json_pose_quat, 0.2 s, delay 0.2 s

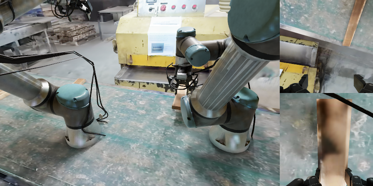R 222 -137 81, 11 -3 -99, 24 97 -1, 48. L 367 366 419, 49 -1 -87, -2 100 -2, 88. Camera -570 -5 560, 85 8 -51, 7 -100 -4
{"right": {"position": [0.222, -0.137, 0.081], "rotation": [0.056, 0.119, 0.991, -0.010], "gripper": 0.048}, "left": {"position": [0.367, 0.366, 0.419], "rotation": [0.255, -0.013, 0.967, -0.009], "gripper": 0.088}}

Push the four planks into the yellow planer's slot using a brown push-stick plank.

{"right": {"position": [0.109, -0.015, 0.056], "rotation": [0.096, 0.170, 0.981, -0.017], "gripper": 0.008}}
